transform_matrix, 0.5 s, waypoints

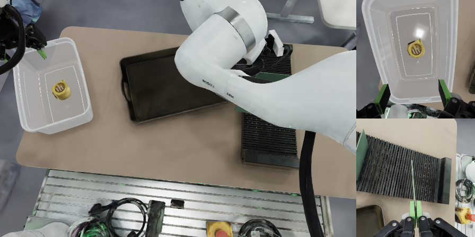R 482 -177 173, -19 -56 -81, -92 -18 34, 2. L 503 468 218, 0 0 -100, 45 -89 0, 83. Camera 149 2 762, 37 4 -93, 11 -99 0
right matrix: 0.333 -0.924 -0.187 0.482 -0.810 -0.179 -0.559 -0.177 0.483 0.338 -0.808 0.173; gripper: 0.002
left matrix: 0.894 0.448 0.001 0.503 0.448 -0.894 0.004 0.468 0.002 -0.004 -1.000 0.218; gripper: 0.083

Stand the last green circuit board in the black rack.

right matrix: 0.045 -0.996 -0.076 0.488 -0.582 0.036 -0.812 -0.220 0.812 0.081 -0.579 0.140; gripper: 0.000
left matrix: 0.894 0.449 0.001 0.503 0.449 -0.894 0.004 0.468 0.003 -0.003 -1.000 0.218
